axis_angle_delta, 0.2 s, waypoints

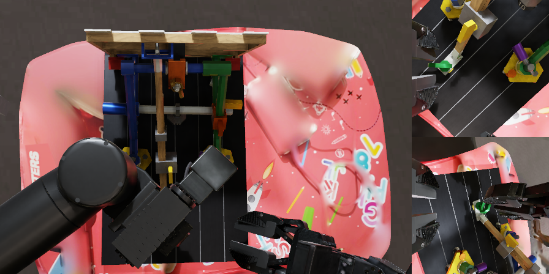R 236 -113 74, 20 72 -67, 97 -26 0, 22. L 270 19 82, 0 -2 -100, -70 -72 2, 22. Camera 301 7 858, 14 -8 -99, -1 -100 8

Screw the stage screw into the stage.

right position: 0.0 0.0 0.0; gripper: 2.2
left position: 0.3 0.0 -0.1; rotation: 0.89 0.35 -0.28 1.8; gripper: 2.3
